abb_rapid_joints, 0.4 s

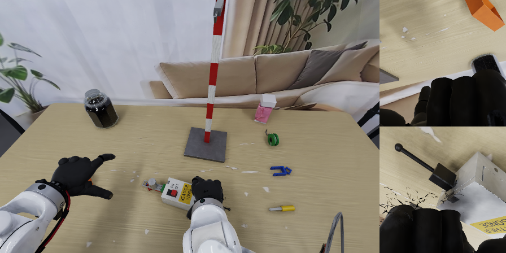R joints -90 -73 41 -104 -103 37 48, 367 -56 35, 9 24 -97, -95 31 -1, 88, tips -29 -83 212, -13 -207 208, -4 -128 129, 4 -129 100, 23 -132 101. L joints 96 -17 -55 -117 38 30 4, 404 270 125, 16 -36 -92, 98 17 10, 91, tips -62 95 196, -45 221 195, -21 139 96, -6 135 87, 10 128 81. Camera 161 -12 621, 68 1 -74, 0 -100 -1
T_ROB_R: MoveAbsJ [-89.6,-73.2,40.8,-103.6,-102.6,36.8,48.4], vmax, fine, tool0;
T_ROB_R: g_MoveTo 87.8;
T_ROB_R: Set_thumb [-29.4,-83.5,211.9];
T_ROB_R: Set_index [-13.2,-206.7,208.2];
T_ROB_R: Set_middle [-4.1,-128.2,128.6];
T_ROB_R: Set_ring [4.4,-128.6,100.2];
T_ROB_R: Set_little [23.4,-131.8,101.2];
T_ROB_L: MoveAbsJ [96.2,-16.7,-55.0,-117.5,38.1,29.6,4.2], vmax, fine, tool0;
T_ROB_L: g_MoveTo 91.3;
T_ROB_L: Set_thumb [-61.6,95.2,195.7];
T_ROB_L: Set_index [-45.3,221.5,194.5];
T_ROB_L: Set_middle [-20.7,138.6,96.1];
T_ROB_L: Set_ring [-5.9,135.0,86.9];
T_ROB_L: Set_little [10.4,127.7,80.7];

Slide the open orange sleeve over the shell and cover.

T_ROB_R: MoveAbsJ [-89.8,-72.0,41.2,-107.0,-103.5,36.2,51.0], vmax, fine, tool0;
T_ROB_R: g_MoveTo 90.1;
T_ROB_L: MoveAbsJ [96.2,-17.0,-56.7,-113.5,34.3,32.9,1.8], vmax, fine, tool0;
T_ROB_L: g_MoveTo 94.0;
T_ROB_L: Set_thumb [-61.5,95.3,195.8];
T_ROB_L: Set_index [-45.2,221.3,194.6];
